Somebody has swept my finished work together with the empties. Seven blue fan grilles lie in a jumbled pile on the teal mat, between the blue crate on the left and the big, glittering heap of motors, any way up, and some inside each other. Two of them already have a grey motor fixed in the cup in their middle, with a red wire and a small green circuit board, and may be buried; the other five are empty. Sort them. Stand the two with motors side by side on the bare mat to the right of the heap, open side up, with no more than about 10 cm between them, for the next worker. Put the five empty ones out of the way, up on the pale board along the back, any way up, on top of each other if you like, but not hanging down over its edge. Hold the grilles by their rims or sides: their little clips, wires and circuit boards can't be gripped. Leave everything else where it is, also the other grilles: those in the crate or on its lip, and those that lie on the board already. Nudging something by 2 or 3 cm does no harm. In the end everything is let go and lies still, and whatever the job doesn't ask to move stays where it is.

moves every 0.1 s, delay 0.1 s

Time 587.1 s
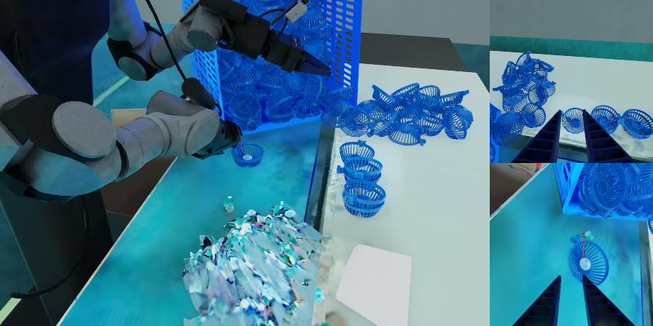C534 R489635468518562576590458513029e443571360 L548585469594533495495500400030e435587506

hold
hold
R502508510499500500500
R505516519
R506519524498499500500
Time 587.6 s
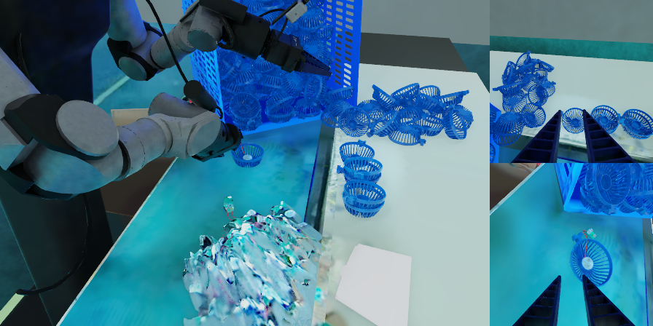C534 R489638470518563576590459513029e444571363 L548585469594533495495500400030e435587506

R507521522e513492533
R505513516e513490522
R504508506
R503503502499500499470
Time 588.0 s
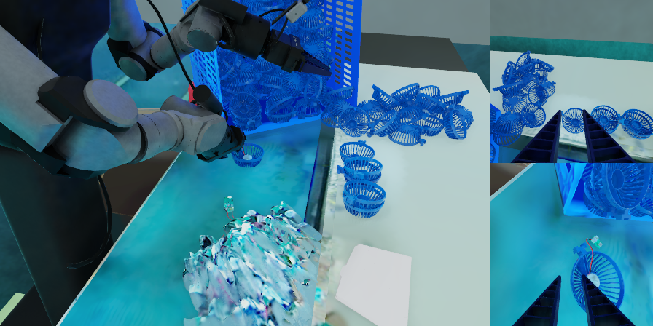C534 R491644478517564575590459514029e447569373 L548585469594533495495500400030e435587506

R501500502499500499470
R500500501500500500484
R499500501500500500494
R500499501500500500495
